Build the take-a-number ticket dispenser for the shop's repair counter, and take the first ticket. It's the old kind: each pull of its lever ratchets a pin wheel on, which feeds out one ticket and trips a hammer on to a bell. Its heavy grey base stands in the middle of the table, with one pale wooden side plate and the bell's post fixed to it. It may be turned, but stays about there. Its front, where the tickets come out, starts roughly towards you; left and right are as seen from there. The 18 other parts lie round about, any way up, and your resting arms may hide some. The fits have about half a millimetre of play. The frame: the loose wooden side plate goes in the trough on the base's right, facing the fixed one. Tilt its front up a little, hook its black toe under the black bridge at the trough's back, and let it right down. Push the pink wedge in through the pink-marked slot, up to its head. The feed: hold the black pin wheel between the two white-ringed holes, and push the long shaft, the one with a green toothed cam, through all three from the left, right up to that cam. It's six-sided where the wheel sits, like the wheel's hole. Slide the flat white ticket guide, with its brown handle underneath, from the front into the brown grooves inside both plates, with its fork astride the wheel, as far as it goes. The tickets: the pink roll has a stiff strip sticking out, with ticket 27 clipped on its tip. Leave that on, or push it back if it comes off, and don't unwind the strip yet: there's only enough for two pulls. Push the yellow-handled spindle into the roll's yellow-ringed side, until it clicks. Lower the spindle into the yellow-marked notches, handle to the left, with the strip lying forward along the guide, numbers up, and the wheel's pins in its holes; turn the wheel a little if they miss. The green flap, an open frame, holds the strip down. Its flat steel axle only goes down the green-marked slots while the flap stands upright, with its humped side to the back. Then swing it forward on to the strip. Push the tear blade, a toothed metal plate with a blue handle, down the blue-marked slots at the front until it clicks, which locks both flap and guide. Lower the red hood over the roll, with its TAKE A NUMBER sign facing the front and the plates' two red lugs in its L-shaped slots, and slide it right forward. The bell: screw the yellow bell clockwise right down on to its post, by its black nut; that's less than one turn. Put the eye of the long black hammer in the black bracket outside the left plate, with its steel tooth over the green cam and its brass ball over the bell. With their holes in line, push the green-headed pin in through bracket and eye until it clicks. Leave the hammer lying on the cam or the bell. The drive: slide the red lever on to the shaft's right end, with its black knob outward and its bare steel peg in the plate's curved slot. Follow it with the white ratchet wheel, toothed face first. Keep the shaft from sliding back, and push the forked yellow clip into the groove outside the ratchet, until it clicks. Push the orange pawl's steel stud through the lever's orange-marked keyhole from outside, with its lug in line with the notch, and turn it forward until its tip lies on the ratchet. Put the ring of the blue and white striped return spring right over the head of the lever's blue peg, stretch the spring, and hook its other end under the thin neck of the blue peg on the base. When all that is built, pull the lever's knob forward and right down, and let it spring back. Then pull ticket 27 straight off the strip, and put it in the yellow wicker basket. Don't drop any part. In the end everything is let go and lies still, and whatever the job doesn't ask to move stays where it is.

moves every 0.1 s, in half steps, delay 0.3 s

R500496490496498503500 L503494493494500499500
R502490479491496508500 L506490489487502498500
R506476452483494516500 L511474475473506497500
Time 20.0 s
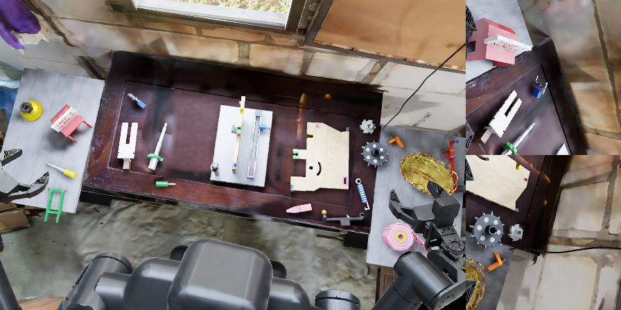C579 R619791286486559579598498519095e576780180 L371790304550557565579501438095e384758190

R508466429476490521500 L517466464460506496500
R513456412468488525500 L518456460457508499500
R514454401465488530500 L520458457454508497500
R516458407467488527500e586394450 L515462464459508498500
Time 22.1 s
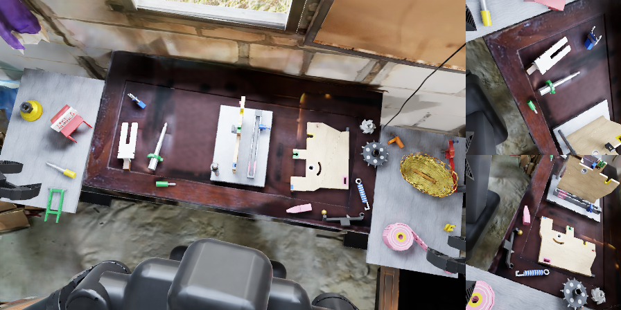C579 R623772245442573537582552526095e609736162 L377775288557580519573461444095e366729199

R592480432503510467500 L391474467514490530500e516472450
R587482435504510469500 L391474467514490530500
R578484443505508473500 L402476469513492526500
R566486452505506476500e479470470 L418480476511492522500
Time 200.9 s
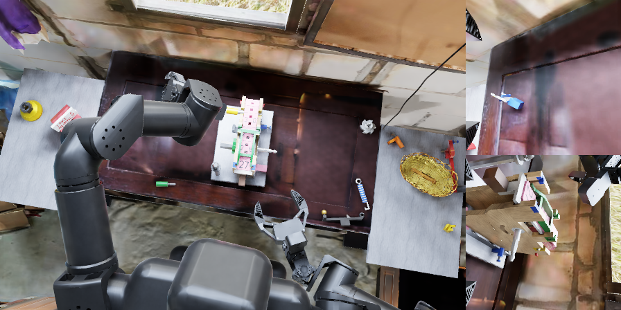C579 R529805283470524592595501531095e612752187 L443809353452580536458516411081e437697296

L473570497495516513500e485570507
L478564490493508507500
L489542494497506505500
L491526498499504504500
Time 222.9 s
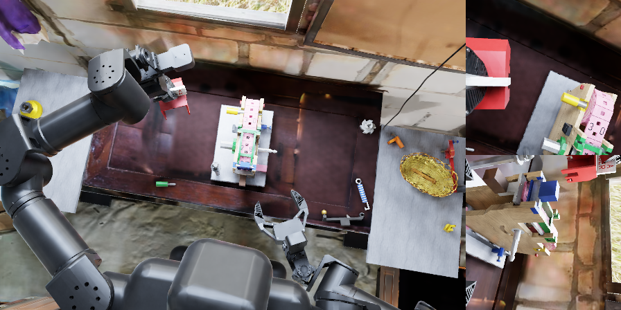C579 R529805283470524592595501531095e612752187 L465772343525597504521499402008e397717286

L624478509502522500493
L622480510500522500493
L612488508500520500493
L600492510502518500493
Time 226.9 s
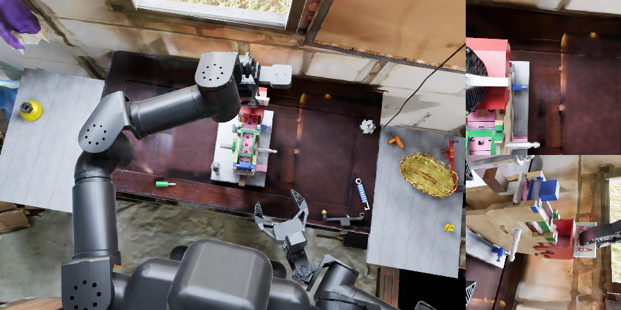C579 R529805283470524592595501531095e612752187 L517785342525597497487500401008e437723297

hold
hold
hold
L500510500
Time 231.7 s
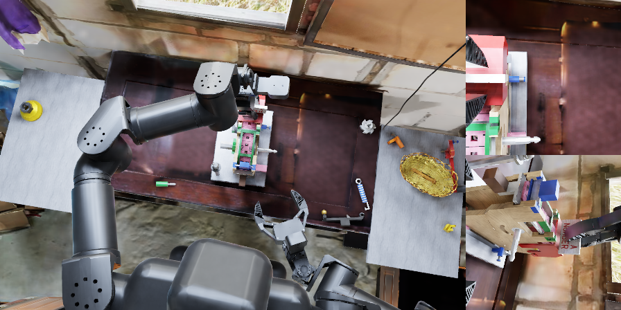C579 R529805283470524592595501531095e612752187 L517791338526596496486499401029e435728296

L497502505
L497502505
L497504505
L497504505
L497504505
L497504505
L497504505
L497502505
L497502505
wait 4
L496490501500500500527
L494480501500500500527
L492462502500500500521
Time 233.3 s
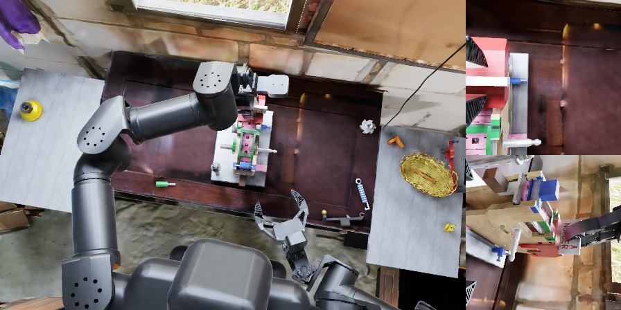C579 R529805283470524592595501531095e612752187 L517792338526597496487500401029e434728296

L490452500500500500508
L464458503504492499500
L440472506504484497500
L407500507504470497500
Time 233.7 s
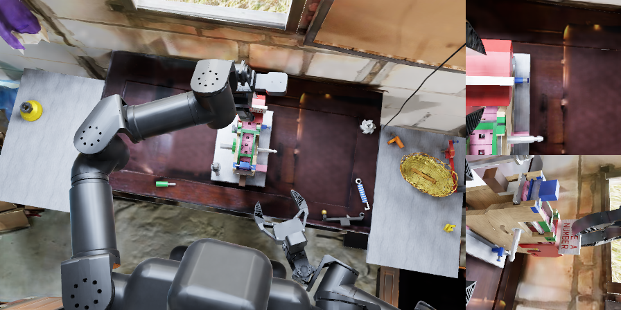C579 R529805283470524592595501531095e612752187 L515787338525597496487499401055e432726296

L386522503504462497500
L375534499503458495500
L377532499505458495500
L377532499503458495500
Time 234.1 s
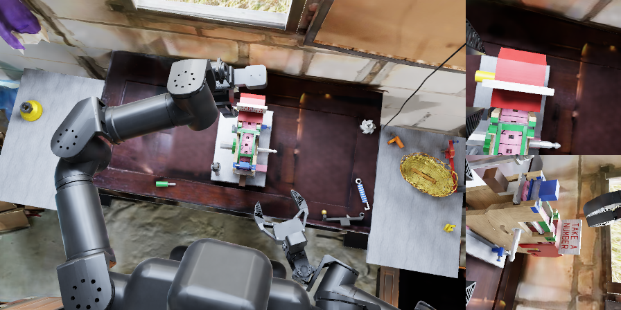C579 R529805283470524592595501531095e612752187 L500784341527596504503503400056e421726294

L377532499503458493500
L365526509505454495500e407498444
L361528508505454497500
L369530506505456495500
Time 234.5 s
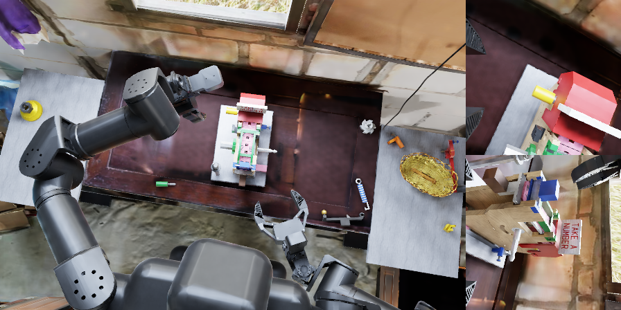C579 R529805283470524592595501531095e612752187 L476791341527595514532505405056e403734286

L374532503503458495500
L372536502503458495500
L372536504503456495500e440494428
L368536503503456495500e441476430
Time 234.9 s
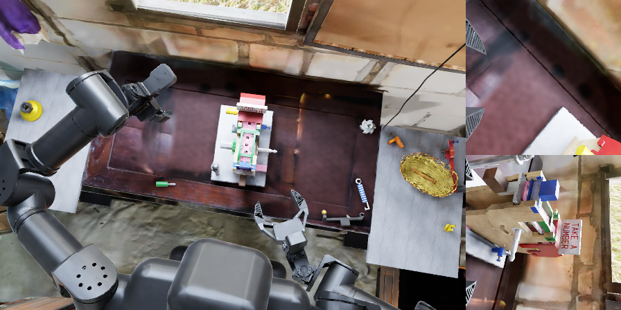C579 R529805283470524592595501531095e612752187 L448796343523594527560508421056e387736273

L364534505504456497500
L367536501504456497500
L367536501504456497500
L365538501502456498500
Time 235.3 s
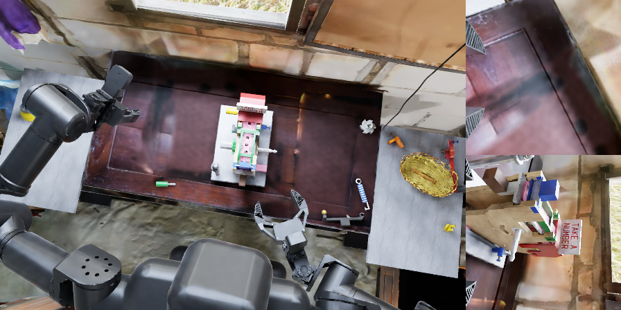C579 R529805283470524592595501531095e612752187 L423802345517592536582508443056e375735259

L365538501502456498500
L365538499504456497500
L365536499504456497500
L365538497502456498500
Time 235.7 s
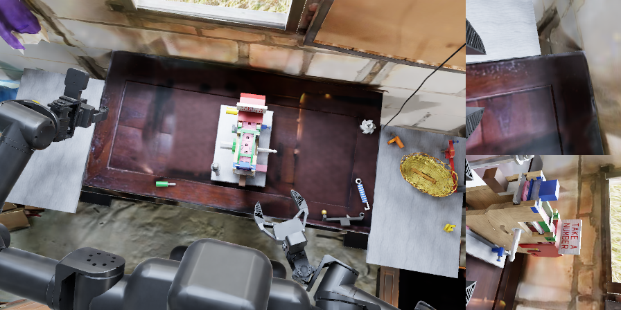C579 R529805283470524592595501531095e612752187 L394809347506590544597506475056e368728249

L365536501502456498500
L373534499504460497500
L384532501504462497500
L402530500502466498500e511548504
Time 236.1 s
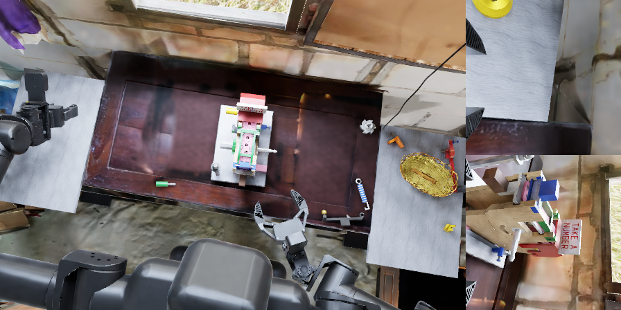C579 R529805283470524592595501531095e612752187 L370814347496588546600504502056e366725246

L417524503504470497500e514550507
L436516505503476495500
L447516501501482496500
L471506506504488497500
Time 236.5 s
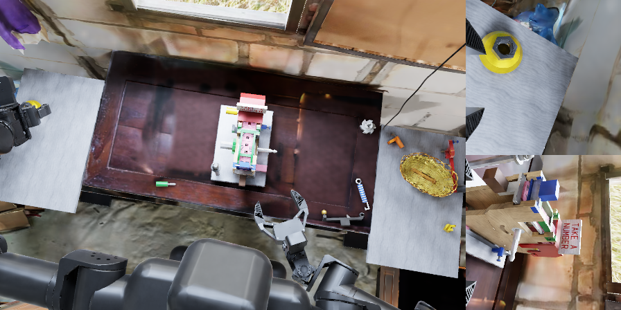C579 R529805283470524592595501531095e612752187 L346820348484587546596502529056e368732246

L482504504502492500500
L496502503
hold
hold
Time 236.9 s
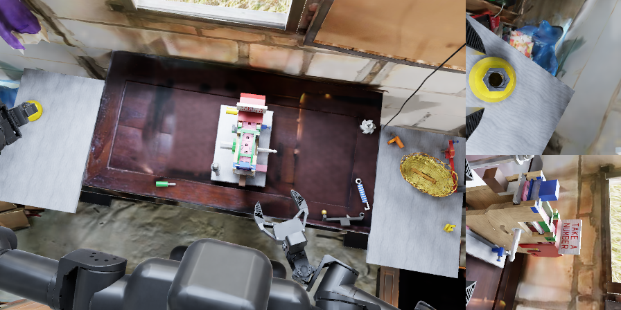C579 R529805283470524592595501531095e612752187 L338822348481587545593501538056e370736248

hold
L500514508
L499526515502498498500
L500534518
L496534521502498498500
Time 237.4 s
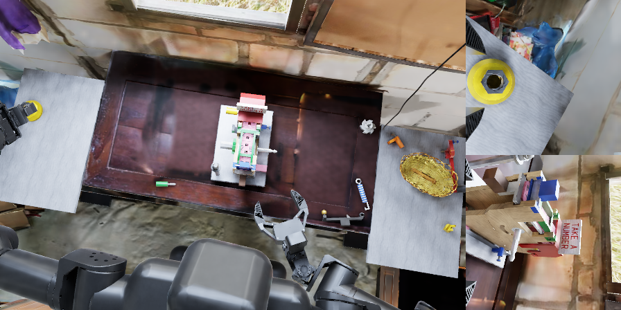C579 R529805283470524592595501531095e612752187 L337823348480587545592501539056e370737249

L496532519
L496528519
L495522515
L499518515
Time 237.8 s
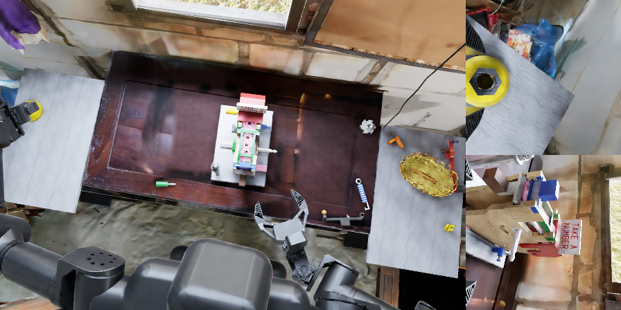C579 R529805283470524592595501531095e612752187 L336831352480587545592500540056e375742255

L500512508
L501506506
L501502504
hold
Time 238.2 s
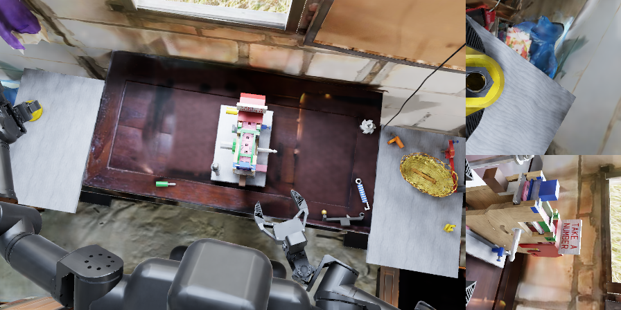C579 R529805283470524592595501531095e612752187 L335834354480587545592500540056e378744259

hold
hold
L502502502502500500495
L500502502500500500495
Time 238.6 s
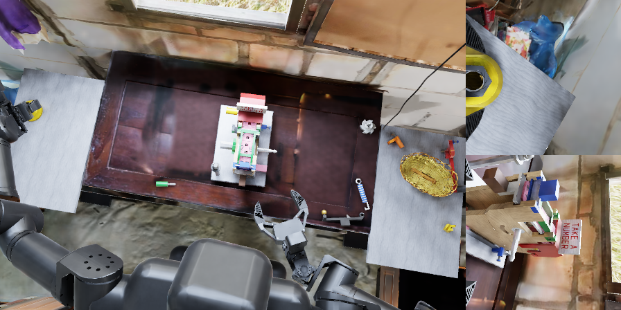C579 R529805283470524592595501531095e612752187 L335834354480587545592500540056e379744260

L500502498500500500490
L500500500500500500490
L500500498500500500490
L497500496500500502490
L497500496500500500490
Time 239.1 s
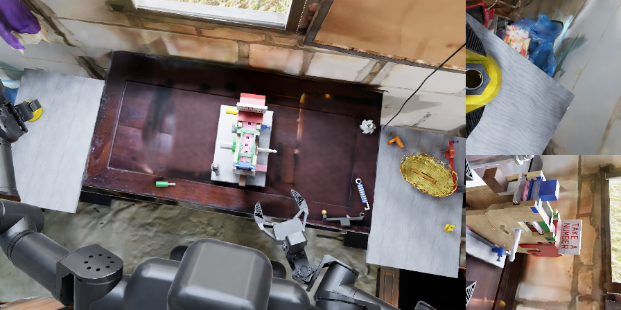C579 R529805283470524592595501531095e612752187 L335835355481587546592499540049e379744260

L497500496498500500490
L500500498498498500490
L502500500500500500490
L502502500500500500490
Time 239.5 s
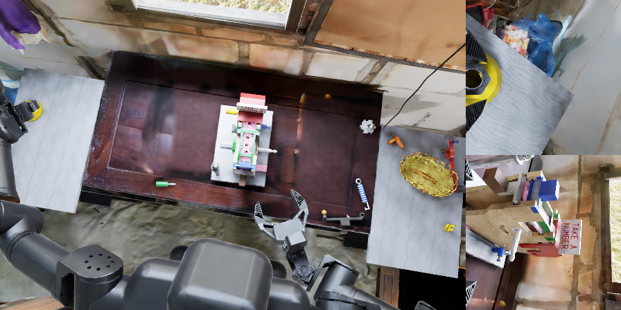C579 R529805283470524592595501531095e612752187 L335834355480586546592499540037e379744260

L502504498500500500490
L502504498500500500495
L502504498500500500495
L502504498500500500495
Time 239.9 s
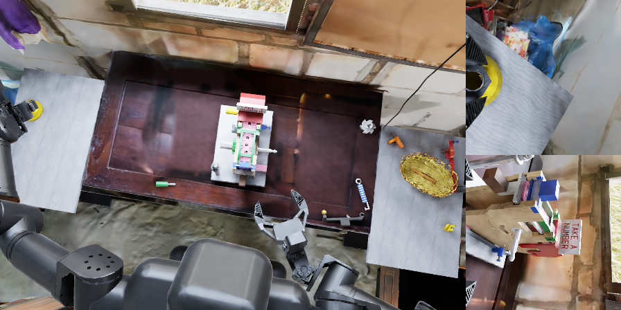C579 R529805283470524592595501531095e612752187 L335834355480586546591500540032e379744260

L502504498498500500505
L502504498
L502504498
L501504496
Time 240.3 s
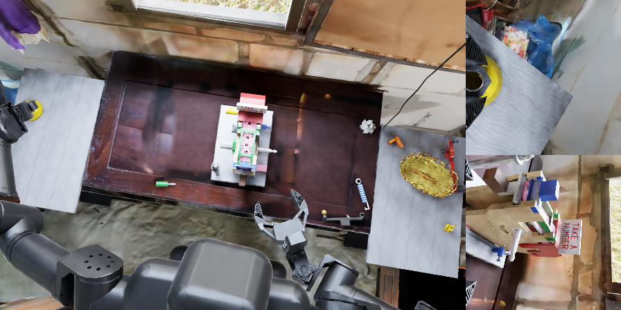C579 R529805283470524592595501531095e612752187 L335834355480586546591500541032e379744260

L501504496
L501504496
L501504496
L501504496
L501504496
L501502496
L502502498
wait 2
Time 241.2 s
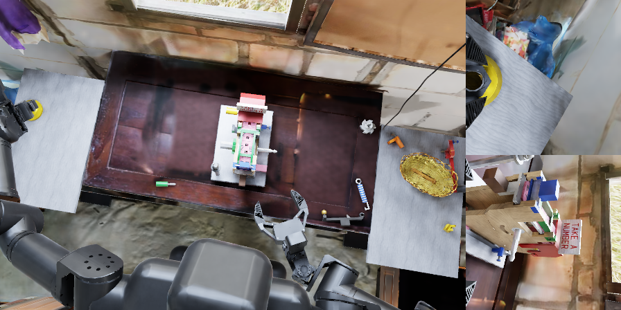C579 R529805283470524592595501531095e612752187 L335834355480586546591500541032e379744260

L500494498
L500486498
L500472498500504500500
L498460498502506500500
L504468489502516500500
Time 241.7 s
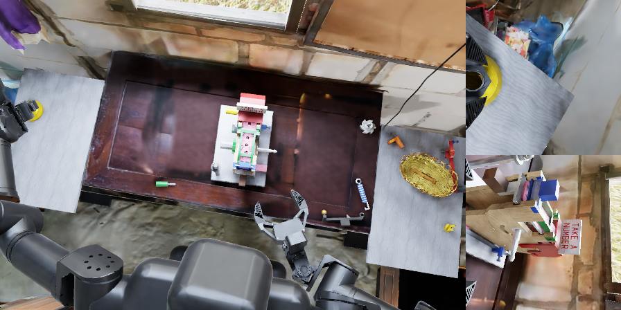C579 R529805283470524592595501531095e612752187 L335834354480587545591500540032e379744259

L512484481502526502500
L515496474500530502500
L517500472500532502500
L515498472500530502500
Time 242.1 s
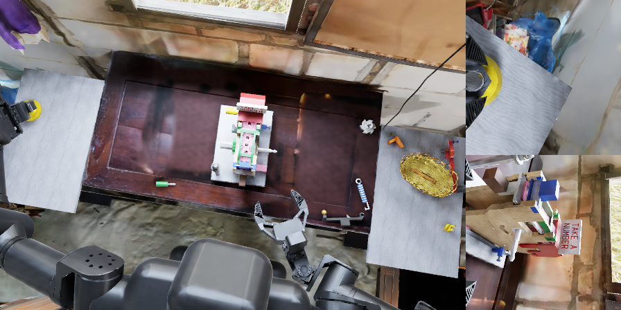C579 R529805283470524592595501531095e612752187 L337829353485587547595499533032e375740255

L513498473498528502500
L513500475500526502500
L512498479500526502500
L512500477498524500500
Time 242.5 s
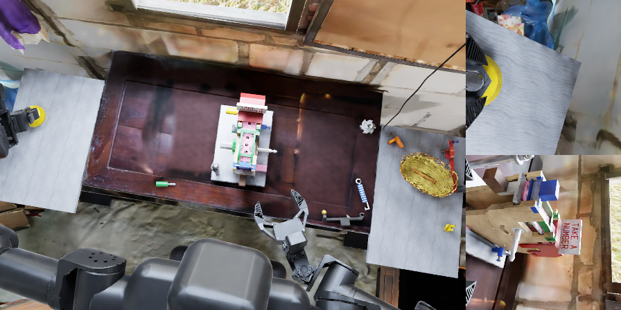C579 R529805283470524592595501531095e612752187 L341829348495587550599499512032e370736248

L512496481500522500500
L511496483502522502500
L509498482500520502500
L509500484500518502500
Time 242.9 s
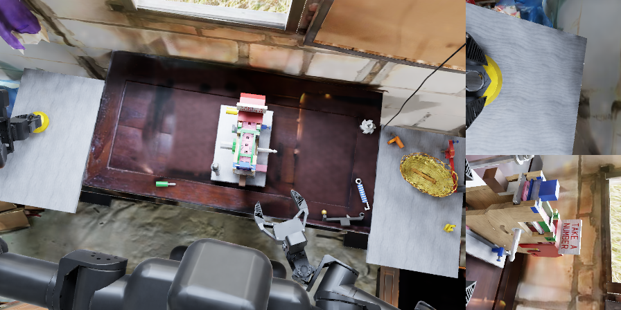C579 R529805283470524592595501531095e612752187 L344829343504587550600499494032e367731245

L508496488500518502500
L508498488500516500500
L506498491500514500500
L504506491500512500500
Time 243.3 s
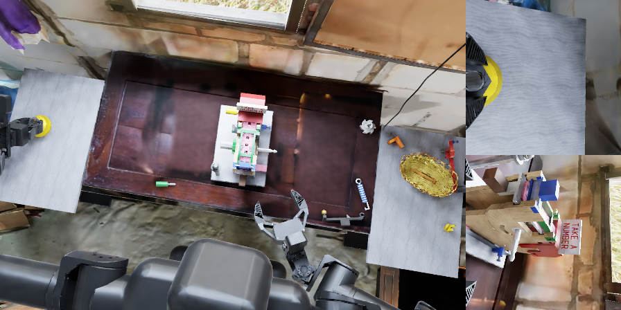C579 R529805283470524592595501531095e612752187 L346829340510587549598500481032e366728243

L503512495502508502500
L502518498
L502522500
L498516502
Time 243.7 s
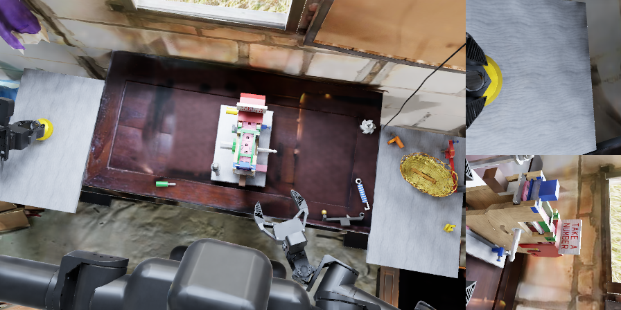C579 R529805283470524592595501531095e612752187 L348830337515587548596500472032e366728243

L501510506
L500502508
L501502506
L503502504
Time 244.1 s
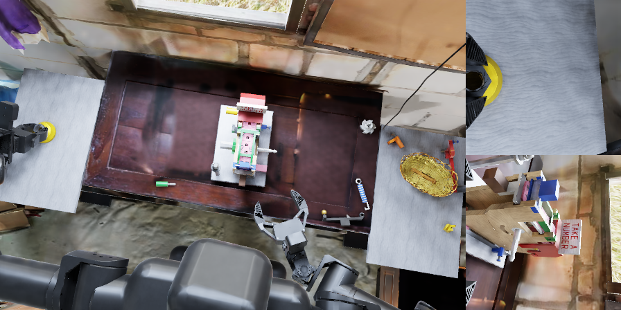C579 R529805283470524592595501531095e612752187 L348834336514587547596500471032e366731243

hold
hold
hold
hold
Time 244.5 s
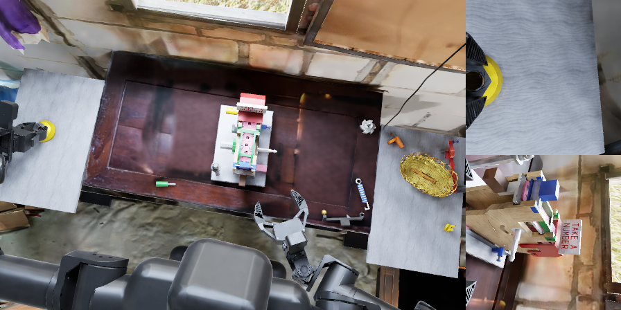C579 R529805283470524592595501531095e612752187 L347834337514586548596500471032e367732243

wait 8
L502502502500502500522
L502502502500502500522
L502502502500500498518
L501496506502500500507
L501494506
L501494506
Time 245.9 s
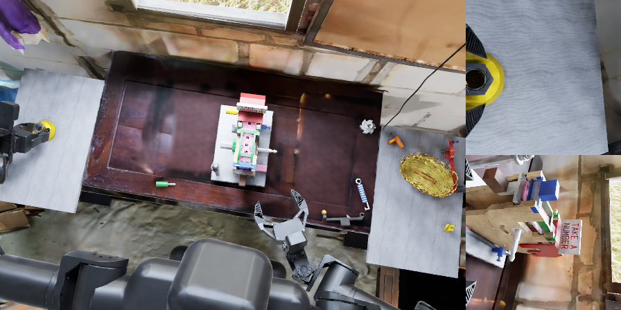C579 R529805283470524592595501531095e612752187 L348835336515587547595500470049e367732243

L497494505
L499496504
L499496504
L499494504
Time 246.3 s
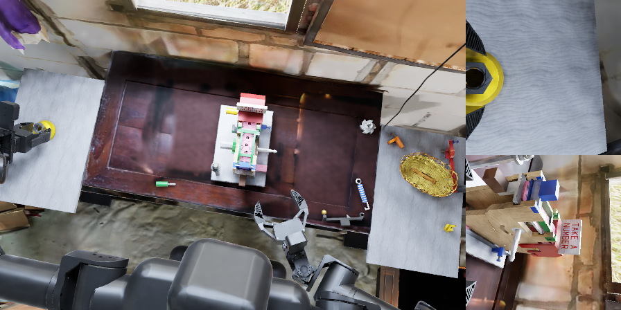C579 R529805283470524592595501531095e612752187 L348835337515587548595500470053e367732243

L499494504
L499496504
L499496504
L499496504
L499496504
L499496504
L498496502
L498496502
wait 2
L500500500492500502500
L500500500485500505500
L504496507471498508500
L504496507459498510500
L512490520461498510500
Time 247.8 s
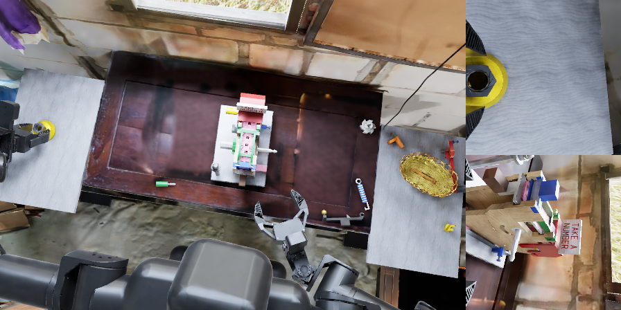C579 R529805283470524592595501531095e612752187 L347836336513589544595501470053e368733245

L511490522465498509500
L508492517471498508500
L505494513477498507500
L499494506485498505500
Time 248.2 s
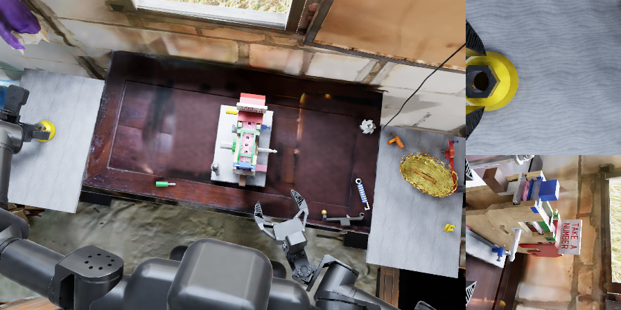C579 R529805283470524592595501531095e612752187 L347837334505599516595500470053e375739257

L501496506491500504500
L498496502
L505498503
hold
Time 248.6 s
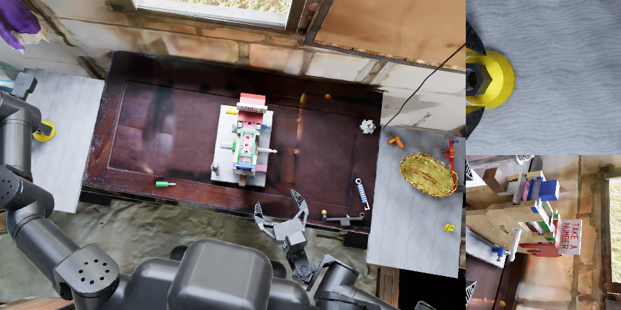C579 R529805283470524592595501531095e612752187 L347836336500600501596500471053e386742271

hold
hold
hold
L500500500500500500495
